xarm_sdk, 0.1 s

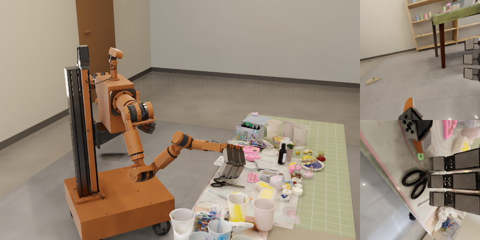R 264 -991 15, -16 -19 -97, 65 72 -25, 28, tips -133 -59 126, -127 -88 124, -105 -117 124, -83 -142 111. L 425 432 -218, 93 -2 -36, 10 -95 31, 121, tips -132 37 143, -216 178 107, -192 209 105, -162 233 94. Base. Camera -612 -2297 860, 40 85 -34, 90 -43 0
right.set_servo_cartesian([263.6, -990.6, 14.6, -165.5, 0.5, 138.2])
right.set_gripper_position(211)
right.move_thumb(-132.5, -58.6, 126.1)
right.move_index(-126.9, -88.5, 123.6)
right.move_middle(-105.3, -117.0, 124.3)
right.move_ring(-83.1, -141.8, 111.2)
left.set_servo_cartesian([425.1, 432.2, -218.5, 139.7, -61.7, 42.6])
left.set_gripper_position(850)
left.move_thumb(-131.6, 37.4, 143.2)
left.move_index(-216.1, 177.6, 107.1)
left.move_middle(-191.7, 209.0, 104.6)
left.move_ring(-161.5, 233.0, 93.6)
base.move(0.0, 0.0, 0.0)

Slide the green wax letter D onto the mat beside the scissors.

right.set_servo_cartesian([263.0, -992.3, 14.7, -165.5, 0.6, 138.2])
right.set_gripper_position(203)
right.move_thumb(-132.5, -59.2, 125.4)
right.move_index(-126.5, -88.2, 123.5)
right.move_middle(-105.2, -116.9, 124.3)
left.set_servo_cartesian([425.1, 432.2, -218.5, 139.7, -61.6, 42.6])
left.move_thumb(-131.4, 37.5, 143.2)
left.move_index(-215.9, 177.4, 107.3)
left.move_middle(-191.6, 208.9, 104.7)
base.move(-0.1, 0.0, 0.0)
